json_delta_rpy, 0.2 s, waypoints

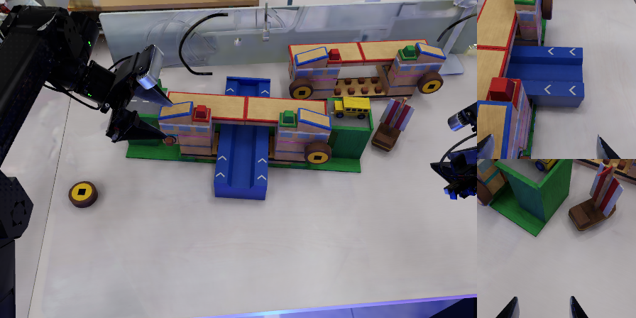R 360 -352 165, 60 36 -72, 51 -86 -1, 31. L 448 114 172, -7 -79 -61, -100 5 5, 71. Camera -2 0 710, 56 -2 -83, -2 -100 1

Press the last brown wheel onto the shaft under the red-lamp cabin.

{"right": {"position": {"x": 50.9, "y": -15.9, "z": -2.3}, "rotation": {"roll": -0.1, "pitch": -1.0, "yaw": 11.5}, "grip": 0.36}, "left": {"position": {"x": -31.9, "y": 38.7, "z": 2.7}, "rotation": {"roll": 14.1, "pitch": -1.0, "yaw": -0.7}, "grip": 0.82}}
